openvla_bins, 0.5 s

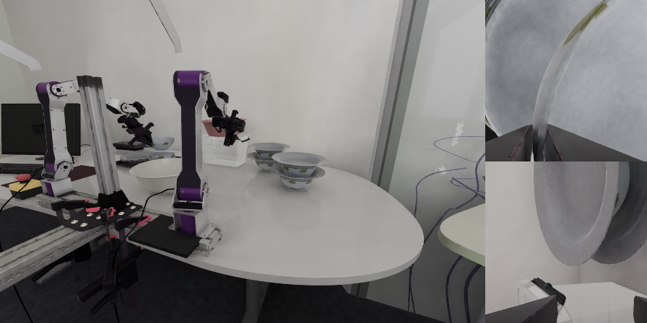R -18 -125 938, 40 28 87, -23 95 -20, 39. L -500 -91 1079, 29 66 69, 42 -74 53, 5. Camera 348, 0 -96 -27

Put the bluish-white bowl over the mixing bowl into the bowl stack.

143 135 151 143 180 130 115 125 159 139 128 123 126 81
